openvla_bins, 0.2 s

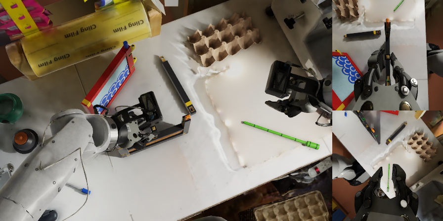R 247 -30 857, -61 5 79, 30 -91 29, 26. L -34 50 939, 66 -3 75, 36 89 -28, 14. Camera 1063, 0 -30 -95

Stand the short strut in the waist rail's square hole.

128 128 128 128 128 128 58 128 128 131 130 128 128 0
